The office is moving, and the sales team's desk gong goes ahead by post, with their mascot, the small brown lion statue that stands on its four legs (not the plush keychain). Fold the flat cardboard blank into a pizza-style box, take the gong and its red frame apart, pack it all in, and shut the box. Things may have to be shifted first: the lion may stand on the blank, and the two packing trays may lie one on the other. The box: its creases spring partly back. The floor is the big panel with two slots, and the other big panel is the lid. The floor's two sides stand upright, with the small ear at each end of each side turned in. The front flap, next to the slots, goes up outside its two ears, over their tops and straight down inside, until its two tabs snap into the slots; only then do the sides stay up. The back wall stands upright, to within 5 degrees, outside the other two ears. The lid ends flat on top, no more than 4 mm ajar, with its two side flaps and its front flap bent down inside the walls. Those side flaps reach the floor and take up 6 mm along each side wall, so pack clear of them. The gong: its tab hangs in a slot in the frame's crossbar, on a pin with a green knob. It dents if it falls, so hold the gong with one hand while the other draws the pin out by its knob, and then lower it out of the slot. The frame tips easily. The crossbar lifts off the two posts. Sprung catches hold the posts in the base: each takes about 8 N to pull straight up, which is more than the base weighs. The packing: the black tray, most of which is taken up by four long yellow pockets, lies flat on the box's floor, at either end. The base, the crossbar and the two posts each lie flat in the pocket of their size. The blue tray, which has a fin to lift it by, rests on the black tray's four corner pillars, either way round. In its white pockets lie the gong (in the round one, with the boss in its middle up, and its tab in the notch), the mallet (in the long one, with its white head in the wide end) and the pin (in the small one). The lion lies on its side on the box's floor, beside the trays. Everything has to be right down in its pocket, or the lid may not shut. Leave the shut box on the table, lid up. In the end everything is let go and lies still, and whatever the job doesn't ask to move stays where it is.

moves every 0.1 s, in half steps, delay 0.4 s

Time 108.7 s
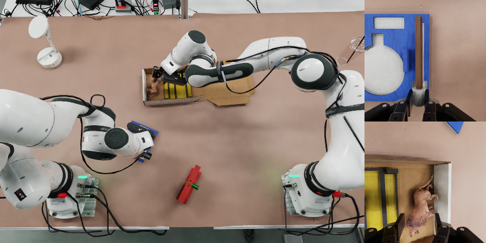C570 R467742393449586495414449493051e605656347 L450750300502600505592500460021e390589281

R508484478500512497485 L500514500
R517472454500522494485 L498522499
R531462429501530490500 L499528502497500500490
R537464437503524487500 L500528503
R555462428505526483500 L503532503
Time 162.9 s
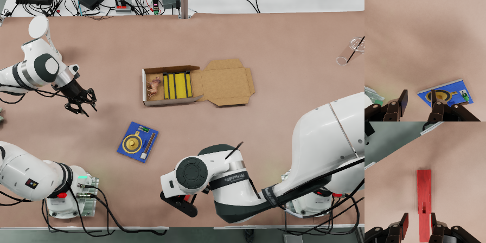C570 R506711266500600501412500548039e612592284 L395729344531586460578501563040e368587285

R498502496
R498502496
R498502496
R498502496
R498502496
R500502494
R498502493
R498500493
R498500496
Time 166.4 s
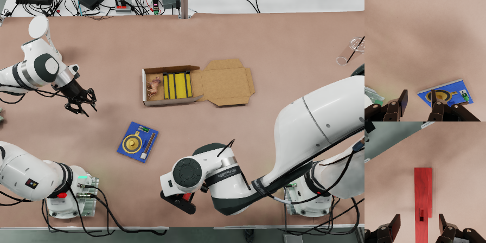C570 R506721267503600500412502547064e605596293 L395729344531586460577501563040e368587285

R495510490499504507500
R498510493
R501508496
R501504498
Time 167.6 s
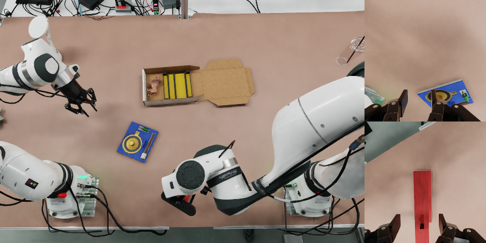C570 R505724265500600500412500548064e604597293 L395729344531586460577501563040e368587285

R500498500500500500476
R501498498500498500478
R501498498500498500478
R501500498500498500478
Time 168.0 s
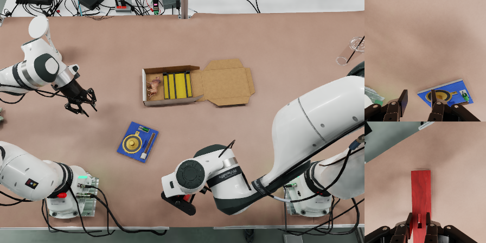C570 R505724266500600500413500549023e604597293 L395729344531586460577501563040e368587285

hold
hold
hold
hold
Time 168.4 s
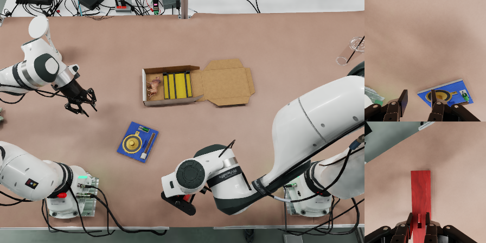C570 R505723266500600500413500549022e604597293 L395729344531586460577501563040e368587285

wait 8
R500490500
R500480500
R499468502
R502458501
R501444508 L517500493
R501432517 L532498488498498499500
R496438550505498497490 L559498478497494497500
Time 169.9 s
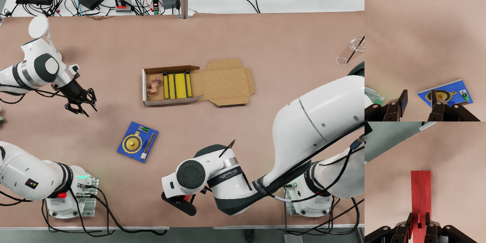C570 R505723265499600500412500547022e605597294 L395729344531586460577501563040e368587285

R494448577508496497490 L580498466495492496500
R494464580508494497490 L580500463495490496500
R493474584505494497490 L584500459494488498500
R490480590503492497490 L584498459497486497500
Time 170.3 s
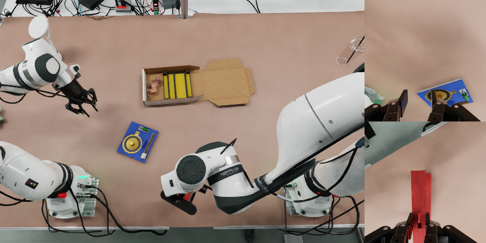C570 R504718265499600496411501546022e607596294 L396729344532586460578501563040e368587285

R487484597503492497490 L588498457497486497500
R490484579503494497490 L570498466500488500500
R487492579503494497490 L570496463500488500500
R484500579503490497490 L573494463501486498500
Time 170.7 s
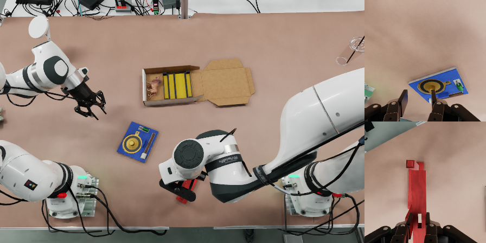C570 R503715276499600498409500542022e609595294 L408729340535583458576501565040e370587285

R480508586501488496490 L581492456500484497500
R480510568498492496490 L565492462501486498500
R479514569495492496490 L567492457500488497500
R476516570495490496490 L569490457500486497500
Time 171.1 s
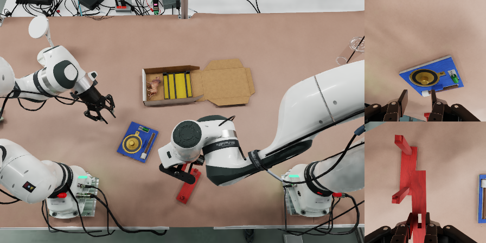C570 R502715289499600500408499538022e610596296 L418729335538582456574501567040e372587285

R474516581497488497490 L579490452500484497500
R477510565498492496490 L562490459500486500500
R475512568498492496490 L562490456500488500500
R474512573498490496490 L564490455500486497500
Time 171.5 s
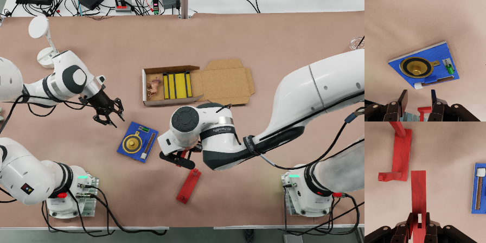C570 R501717301499600501406498534022e609598302 L429729331541580456572501570040e373587284

R472514584498488496490 L572490451500484497500
R475512568498490496490 L555492458501486498500
R473514570498492496490 L556492454500486500500
R472516574498490496490 L559492454498486499500
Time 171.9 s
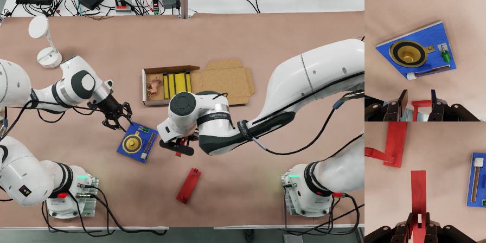C570 R499720313499600500404499529022e608602309 L440729325545578456569501572040e375587284

R472518584501488496490 L568492450498484499500
R473512570501490496490 L551496457500488500500
R472514571500492497490 L552498455500488500500
R471516576500490497490 L554500454497486500500
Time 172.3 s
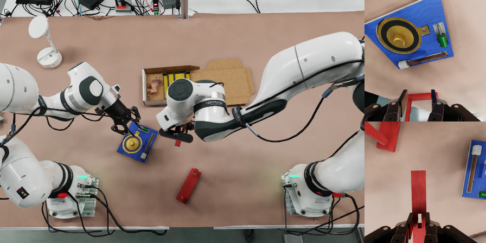C570 R497723324499600500403499524022e607606315 L450728320549576457566500575040e377587283

R470516586501488496490 L562502451497486500500
R474512573501492496490 L547506459499488502500
R472514574500492494490 L550508458499488502500
R470516577501490496490 L554508460499486502500
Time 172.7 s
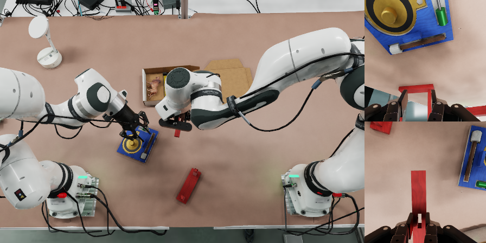C570 R495726335498600500402499518022e605610320 L461727313553574458563499578040e378587282

R469518587501488496490 L564508455497486500500
R471514573500492497490 L553508464499490502500
R471514576500492497490 L554510462499490502500
R471514581501490496490 L559510463499490502500
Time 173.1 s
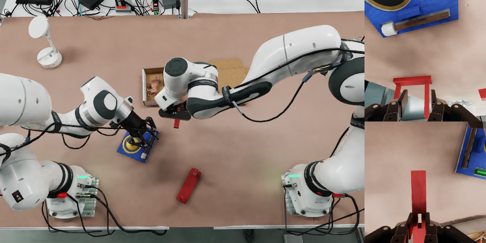C570 R494729346499600500401499514022e603616325 L470726306557571459560499580040e380587281

R469516590501488496490 L565510459500488500500
R472512574501490496490 L552512465500490500500
R471514576501490496490 L550514464502492501500
R470514580501490496490 L550514467500490500500
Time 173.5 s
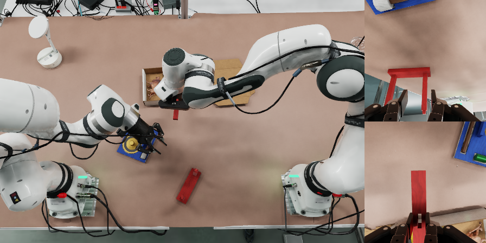C570 R492732358498600499400498508022e601622329 L479725300560569459556500583040e383587280

R468514589501488496490 L556512464501490498500
R470510574501492496490 L545512470503492500500
R469512571501492496490 L537522476503494503500
R470512564501492496490 L529528483505494504500
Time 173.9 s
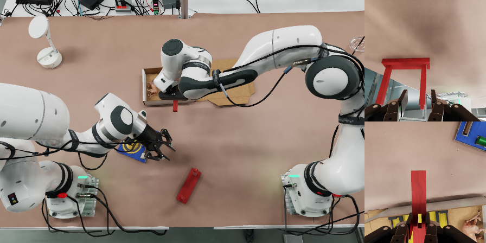C570 R490735369499600499400499503022e599628333 L488725293563566460552501585040e388588280

R473510561503492497490 L523532489505496504500
R474508554503494497490 L519534490505496504500
R478504547503494497490 L517530493505496504500
R479498533 L510524498505496504500
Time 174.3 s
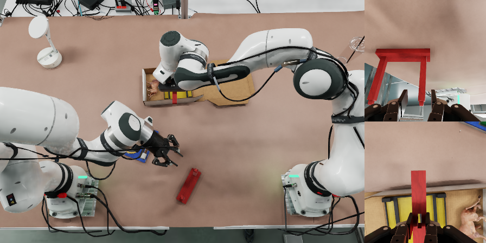C570 R488738380499600499400499498022e595636335 L496725287566564461550501587040e392589280

R480496525 L507524498506498505500
R483492522 L504522498506498505500
R483492522 L505522497506498505500
R485492524503496497490 L505524497505498504500
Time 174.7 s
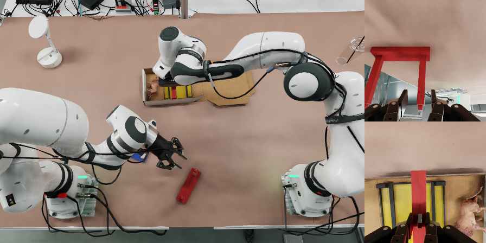C570 R486741388499600499400499495022e592642336 L500728285567564462549501587040e397591282

R485492524503496497490 L507524495503498505500
R483494522503496497490 L505526497505496507500
R486492517 L503522497505496507500
R485490511 L498518499506498505500
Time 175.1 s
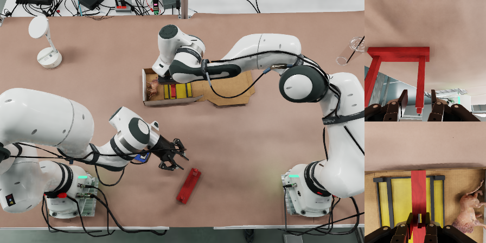C570 R486742391499600499400499494022e590646336 L501729285567564462549501587040e399592282

R488488505 L494514500506498505500
R487486502502498494490 L493512502505498504500
R489484504502498494490 L492510503505496504500
R487484502 L492510503505498504500
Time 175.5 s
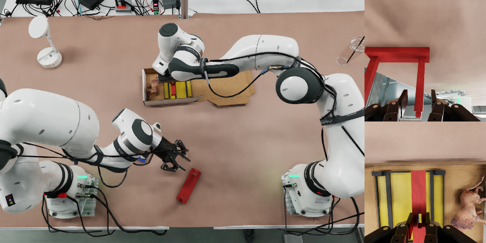C570 R485743394498600499400498493022e589648336 L503731284567564462549501587040e402593283

R486486504 L493510502505498504500
R489490504 L494506500
R496494505 L496504502
R503498505
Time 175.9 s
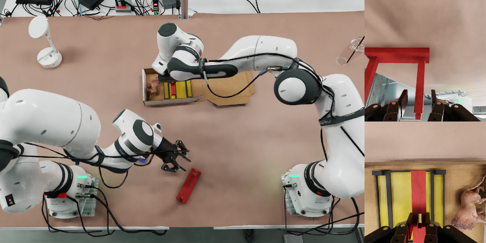C570 R485743394500600499400500492022e588650335 L503732284567564462549501587040e402593283

R505500504 L499500504
R504502501 L499500504
hold
R503500497
